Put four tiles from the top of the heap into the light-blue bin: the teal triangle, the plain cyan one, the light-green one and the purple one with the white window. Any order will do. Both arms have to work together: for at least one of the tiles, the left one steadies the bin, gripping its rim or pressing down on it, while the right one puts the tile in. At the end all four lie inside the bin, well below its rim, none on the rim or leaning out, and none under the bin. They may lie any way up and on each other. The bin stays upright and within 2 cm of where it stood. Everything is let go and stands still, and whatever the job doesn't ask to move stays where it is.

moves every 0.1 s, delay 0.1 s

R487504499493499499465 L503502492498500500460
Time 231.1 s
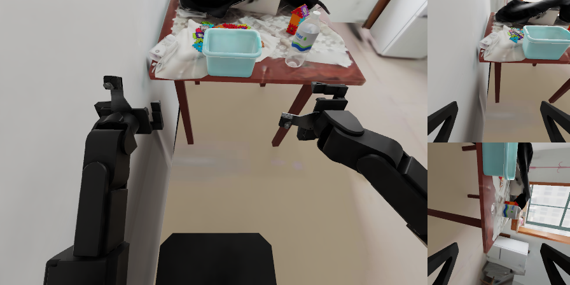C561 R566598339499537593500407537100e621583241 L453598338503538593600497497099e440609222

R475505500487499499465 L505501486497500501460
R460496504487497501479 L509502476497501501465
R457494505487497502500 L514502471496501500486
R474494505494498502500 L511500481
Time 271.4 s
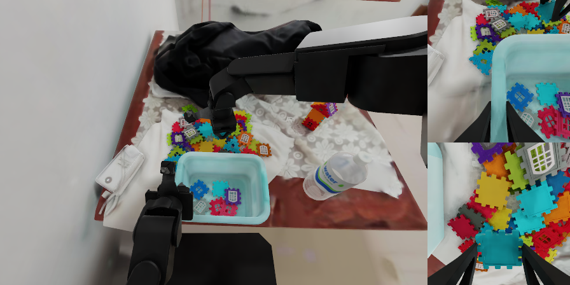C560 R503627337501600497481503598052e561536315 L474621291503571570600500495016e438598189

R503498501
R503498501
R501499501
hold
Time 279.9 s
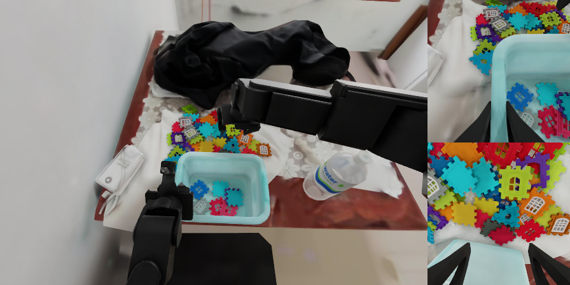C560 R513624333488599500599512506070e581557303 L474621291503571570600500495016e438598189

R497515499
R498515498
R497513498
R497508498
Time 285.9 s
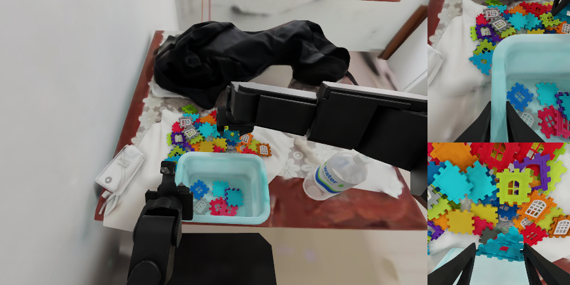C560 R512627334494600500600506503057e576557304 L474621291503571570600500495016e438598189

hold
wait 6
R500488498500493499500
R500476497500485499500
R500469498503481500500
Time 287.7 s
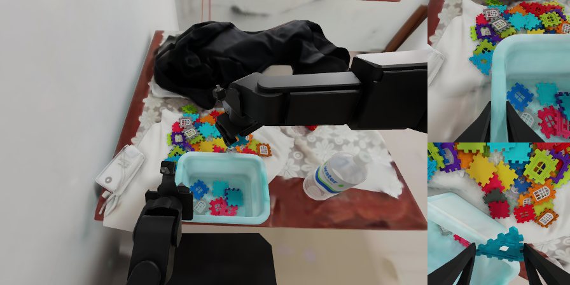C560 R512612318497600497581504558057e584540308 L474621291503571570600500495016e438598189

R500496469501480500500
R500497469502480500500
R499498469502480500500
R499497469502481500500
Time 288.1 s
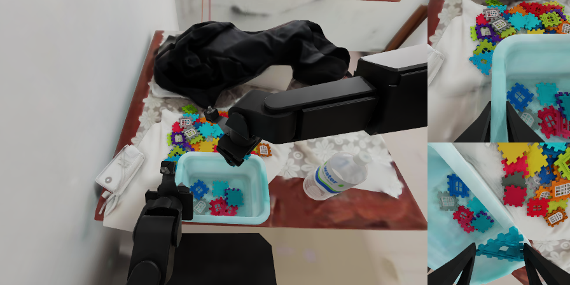C560 R513611305498600496562504578057e584537309 L474621291503571570600500495016e438598189

R499497470502481500500
R498500471501480500500
R497503474502480501500
R497511483502480501500
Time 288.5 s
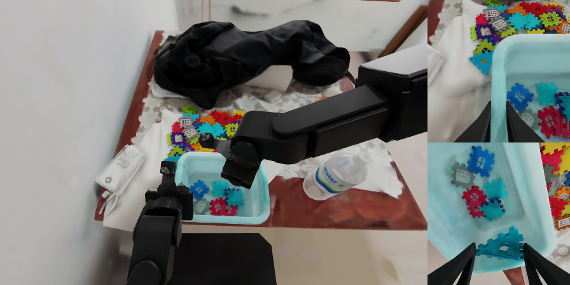C560 R514612293499600497540503592057e583535310 L474621291503571570600500495016e438598189

R496517487501480500500
R496524498502481499500
R497530505503482499500
R498536509503490499500e497526494
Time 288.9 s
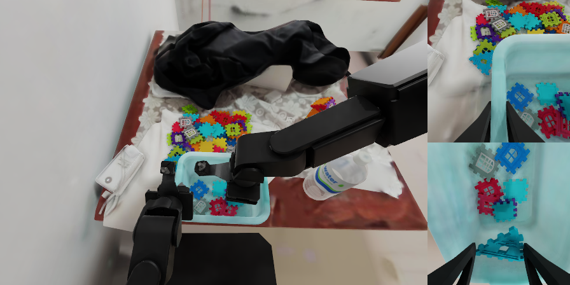C560 R513619287499600496511504599057e580537310 L474621291503571570600500495016e438598189

R498536507502497499500e503536488
R496534499
R500527503
R500522507
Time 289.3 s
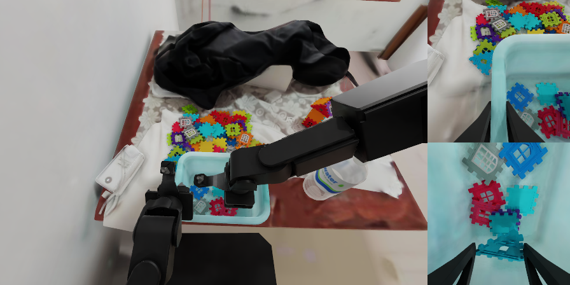C560 R512631287499600497504503600057e579547308 L474621291503571570600500495016e438598189

R500520505e504522489
R500519499e506526487
R497513498
R499509506
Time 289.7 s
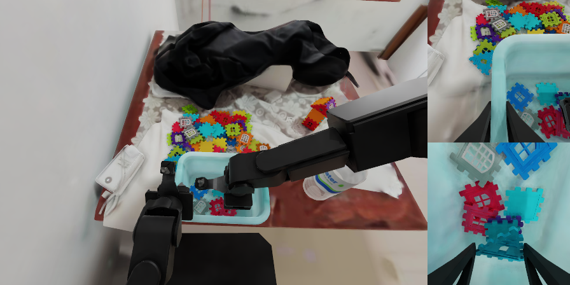C560 R512637287500600497504503600057e580552305 L474621291503571570600500495016e438598189

R498508507
R498509506e502511494
R497510503e502514492
R498511500
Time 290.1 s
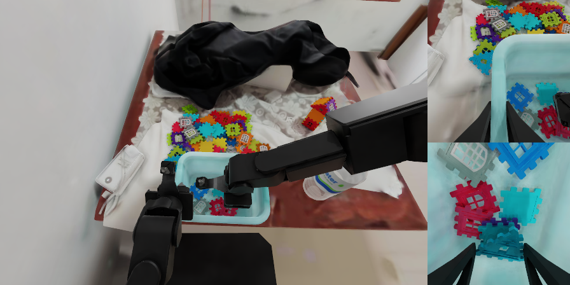C560 R512640288500600498504502600057e580554304 L474621291503571570600500495016e438598189

R500508503
R500505505
R499503504
R498503503
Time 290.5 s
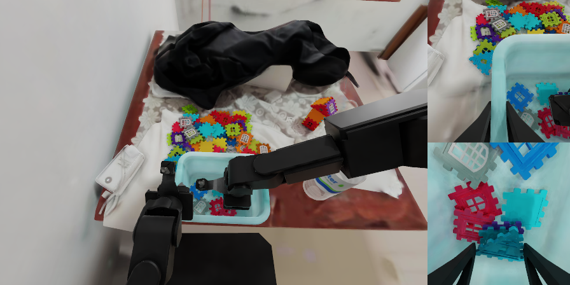C560 R513642288500600498504502600057e580556303 L474621291503571570600500495016e438598189

R498503502
R498503502
R498502502
R498502502
R498502502
R498502502
R498502502
R499502502
R499501501
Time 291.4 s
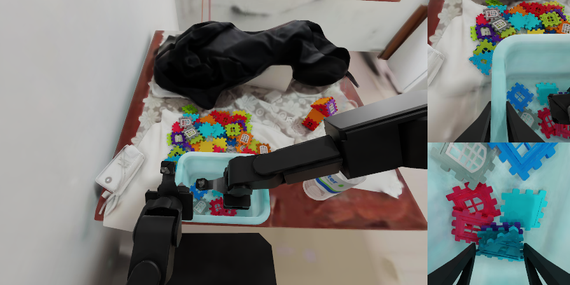C560 R512642288500600498505502600057e580557303 L474621291503571570600500495016e438598189

hold
hold
R499500501500499500514
R499500501500499500509
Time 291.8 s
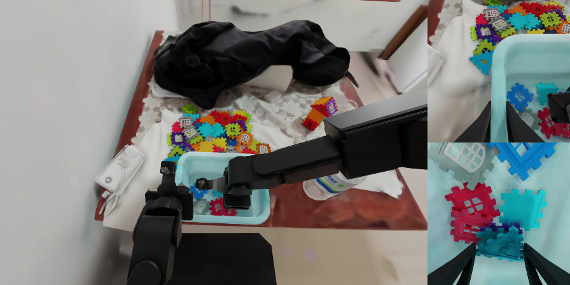C560 R512642288500600498504502600059e580557303 L474621291503571570600500495016e438598189

R499500501501500500505
hold
hold
R498500499
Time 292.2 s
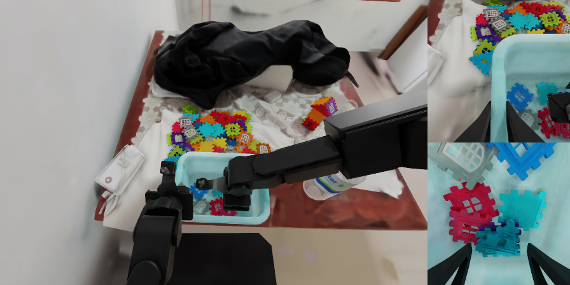C560 R512642289500600499504501600067e581557303 L474621291503571570600500495016e438598189

R498487499
R499474499
R497456499
R498445503
R497439507
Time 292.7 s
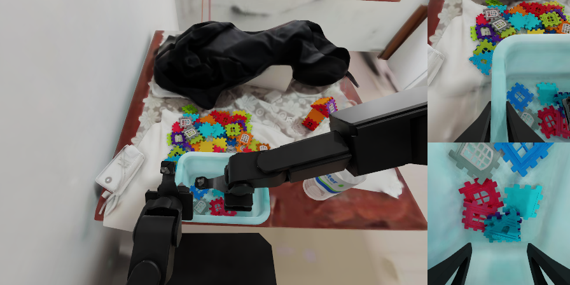C560 R513633288502600498504501600067e582553304 L474621291503571570600500495016e438598189

R497439505500498503500
R498455518500498502500
R499471531e502461511
R502483538501501500500e499463510
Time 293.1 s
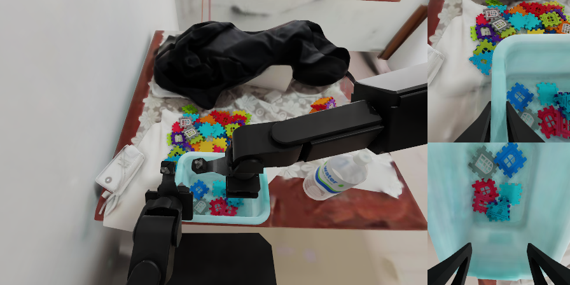C560 R512614291499600497502503600067e586542307 L474621291503571570600500495016e438598189

R504490543
R504498541
R503500542500501499500
R502498531
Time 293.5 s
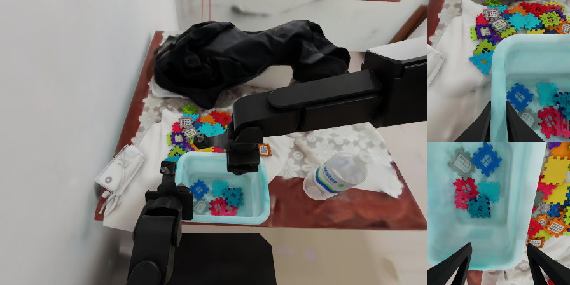C560 R513612305499600496500504600067e586533309 L474621291503571570600500495016e438598189

R501496533502502499500
R498496534e490484506
R498495545e487482508
R500494534503502499500
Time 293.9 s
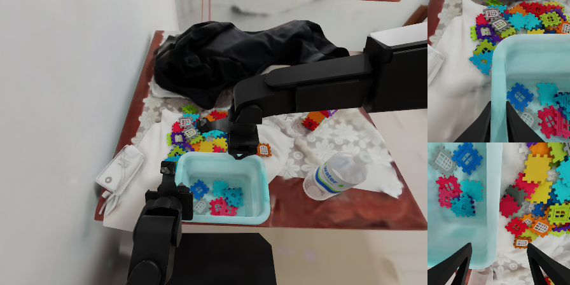C560 R514612316499600496500504600067e585529310 L474621291503571570600500495016e438598189

R502498529
R500499530
R500498543
R500496532
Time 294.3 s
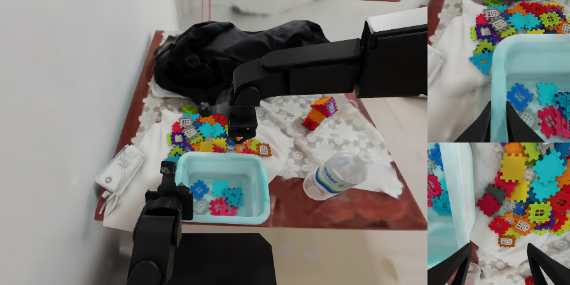C560 R514612327499600496500504600067e581527312 L474621291503571570600500495016e438598189

R499496531501501499500
R498496532
R498496545
R500494533502503500500e488498503
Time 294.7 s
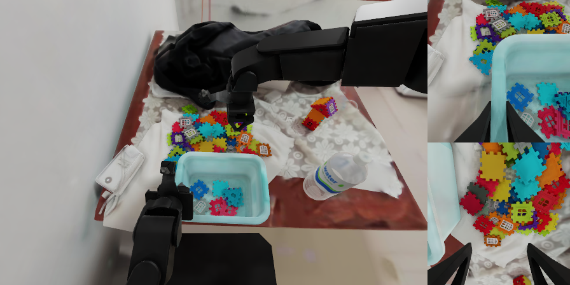C560 R514613339500600496498504600067e576526314 L474621291503571570600500495016e438598189

R501508524501503500500e488508502
R497522517
R499527515
R499529506
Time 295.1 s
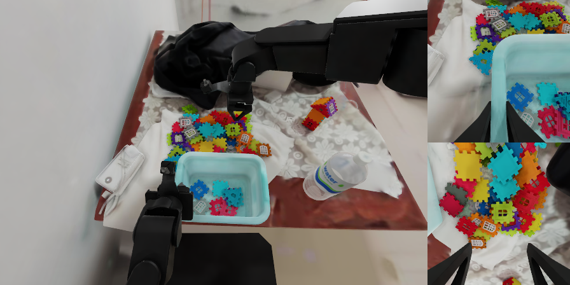C560 R515616348499600497501503600067e571528315 L474621291503571570600500495016e438598189

R500527503
R501526499
R499523497
R499518499
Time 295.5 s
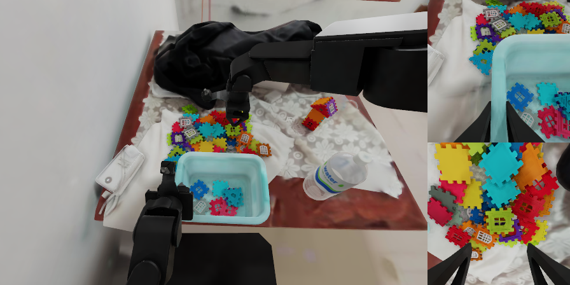C560 R515626349499600497502503600067e566534315 L474621291503571570600500495016e438598189

R498515500
R499513499
R499509499
R499507499
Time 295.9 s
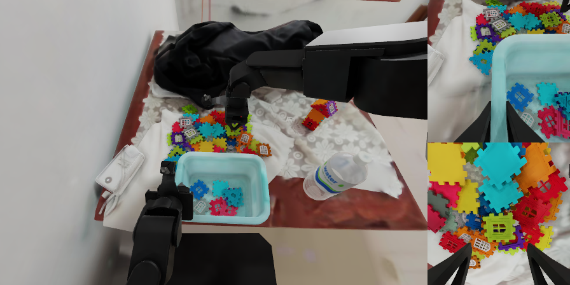C560 R515631349499600497502503600067e564537314 L474621291503571570600500495016e438598189

R498508499
R498509498
R498510498
R498509499
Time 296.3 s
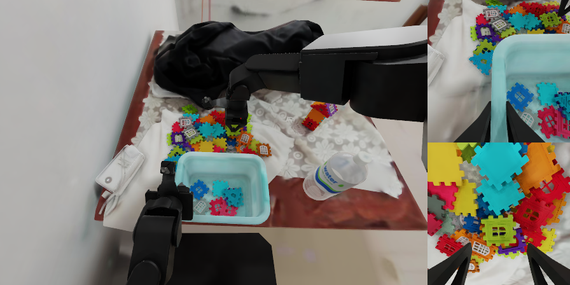C560 R515634349499600497502503600067e563539314 L474621291503571570600500495016e438598189

R498505499e497507499
R498502498e499505499
R496501498
R498499500
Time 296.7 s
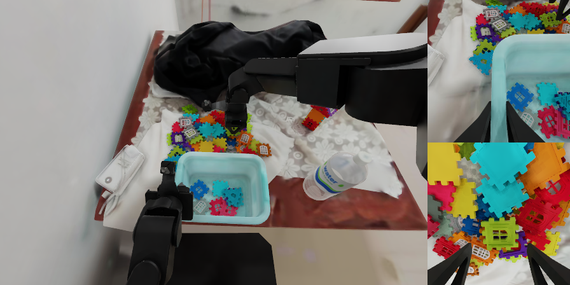C560 R515636349500600497501503600067e562540314 L474621291503571570600500495016e438598189

R498499500
R498499500
R498499500
R498499500
R498499500
R498499500
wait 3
R497503500501499500500
R496507500
R496511499501498499500
R498514499
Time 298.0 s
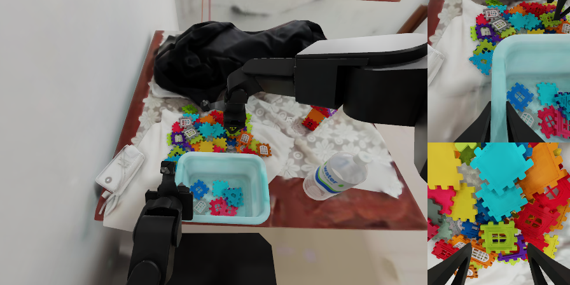C560 R513636349499600498500502600067e561541314 L474621291503571570600500495016e438598189

R500513498501499499500
R503512499
R504511498
R504510499
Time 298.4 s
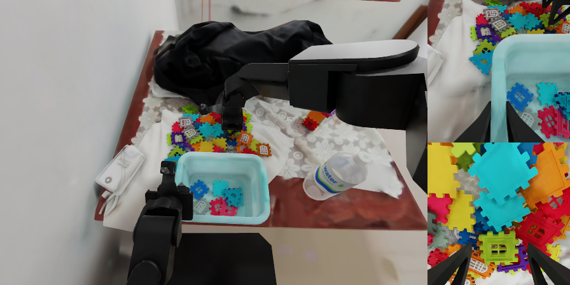C560 R512640349498600499499501600067e558543313 L474621291503571570600500495016e438598189

R503509499
R503509498
R503508498
R504506498
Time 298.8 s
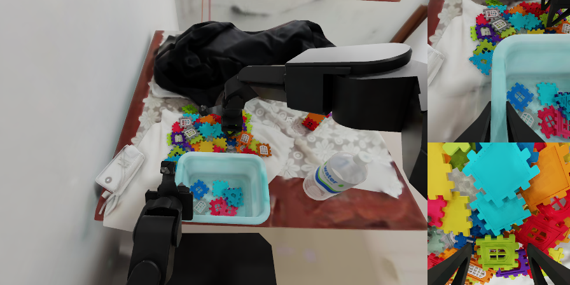C560 R512642349498600499500501600067e557544313 L474621291503571570600500495016e438598189

R503504499
R503504499
R503504499
R503504498
R503503498
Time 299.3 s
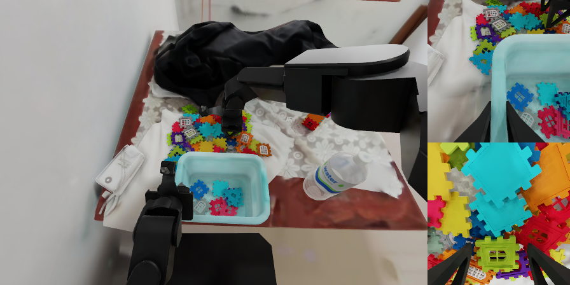C560 R512642350498600499500501600067e557544313 L474621291503571570600500495016e438598189

R503504498
R503504498
R503504498
R503504498
R503504498
R502503498
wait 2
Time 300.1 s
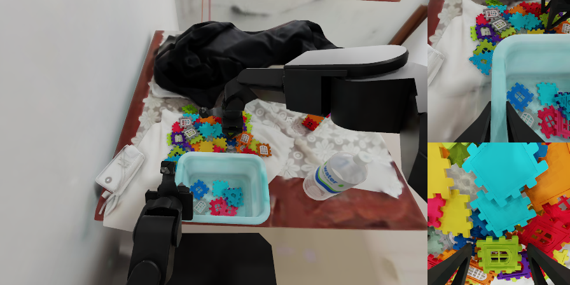C560 R513643349499600499499501600067e557545313 L474621291503571570600500495016e438598189

hold
R501500500500500500495
R500500500500500500495
R500501500500500500492
R501501500500500500492
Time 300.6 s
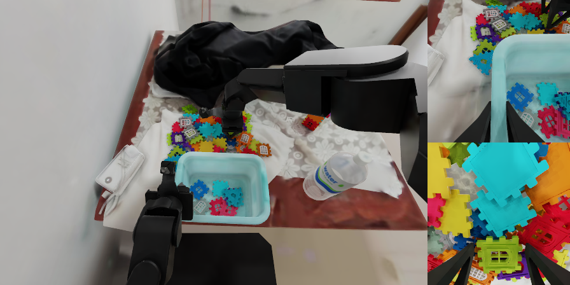C560 R513643349499600499499501600060e557545313 L474621291503571570600500495016e438598189

R501501500500500500492
R501500500500500500492
R501494500500500499492
R501487500500500499492
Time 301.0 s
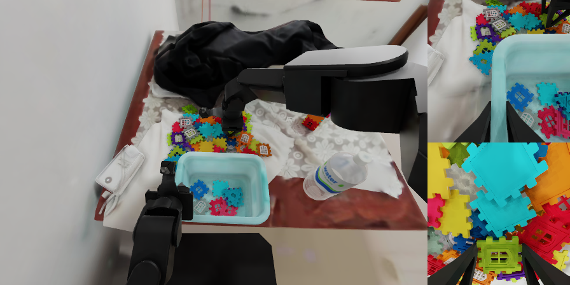C560 R513643349500600499499501600052e557544313 L474621291503571570600500495016e438598189

R498476499500500501495
R498468499500501502506
R501457501501501503500
R499452497501500503500
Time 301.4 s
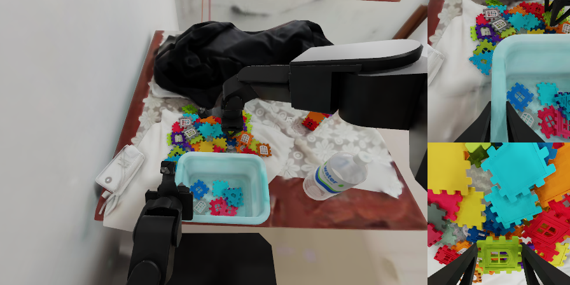C560 R513637346502600498499502600052e560542313 L474621291503571570600500495016e438598189

R496467496501499503500
R494483499501499503500e510495499
R498493501
R499495502
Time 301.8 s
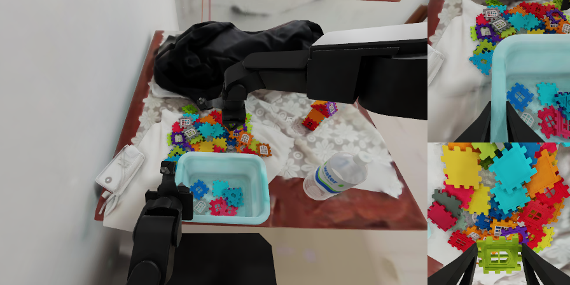C560 R512627346501600499498501600052e567537314 L474621291503571570600500495016e438598189

R502498500
R502498500
R502498500
R502499500
R502498500
R502499500
R502499500
R502499500
R502499500
hold
R501487494
R501475488
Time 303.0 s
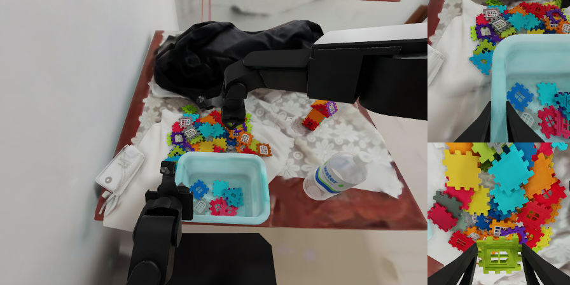C560 R512627345501600499499501600052e568536314 L474621291503571570600500495016e438598189

R498464475
R495456469500500502500
R493463464500499503500
R493476462500498503500
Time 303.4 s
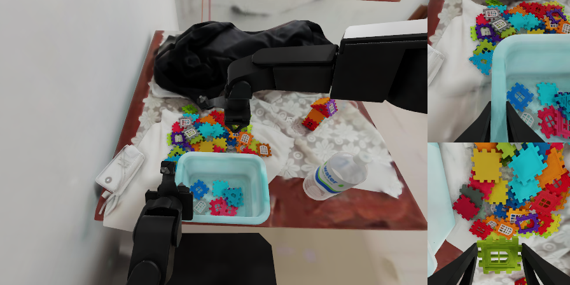C560 R513616336502600499502501600052e577533312 L474621291503571570600500495016e438598189

R496485461499498502500
R497489460
R498493460
R498498457
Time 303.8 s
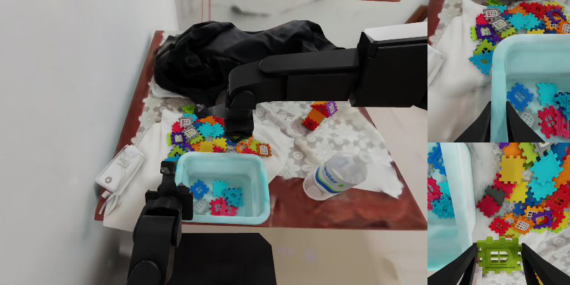C560 R512611322501600500502500600052e583532310 L474621291503571570600500495016e438598189

R499500456499499501500
R500499457e503499499
R501499457e500496501
R504500457
